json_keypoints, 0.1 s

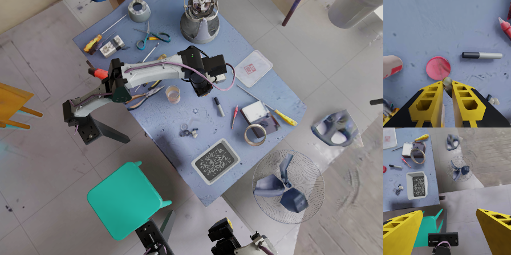R 278 -356 304, 47 0 -88, 0 -100 0, 94. L 504 116 64, 17 -8 -98, -16 -99 5, 13. Camera 279 -132 903, 11 16 -98, 83 -56 0
{"right": {"points": [221.4, -355.7, 410.2, 277.6, -299.0, 303.9, 277.4, -413.4, 304.3]}, "left": {"points": [483.3, 125.2, 182.0, 501.0, 99.7, 64.9, 506.3, 132.4, 63.3]}}

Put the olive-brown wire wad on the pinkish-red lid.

{"right": {"points": [221.3, -355.7, 410.2, 277.6, -299.0, 304.0, 277.4, -413.4, 304.4]}, "left": {"points": [488.9, 129.9, 178.3, 509.0, 106.4, 61.5, 513.8, 134.4, 60.1]}}
